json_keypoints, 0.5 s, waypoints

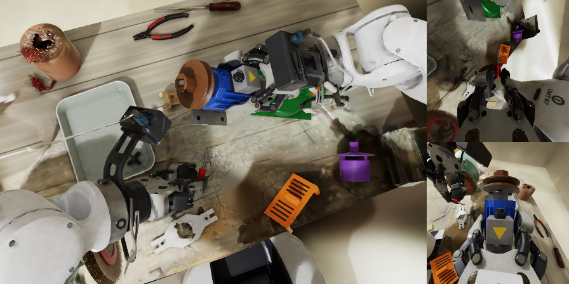R 510 11 250, 14 96 -26, 99 -11 10, 65. L 383 99 224, 6 -74 -67, -51 -60 62, 11. Camera 344 107 703, 19 -11 -98, -31 -95 4
{"right": {"points": [493.8, -103.4, 281.7, 468.0, 16.1, 246.0, 552.4, 6.4, 254.9]}, "left": {"points": [375.8, 187.6, 305.0, 374.6, 89.9, 233.6, 390.4, 108.7, 214.5]}}

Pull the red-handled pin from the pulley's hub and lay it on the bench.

{"right": {"points": [499.3, -101.1, 291.4, 495.2, 14.8, 253.6, 537.7, 11.5, 264.6]}, "left": {"points": [345.5, 167.1, 259.5, 338.2, 88.2, 168.9, 350.8, 100.4, 159.4]}}
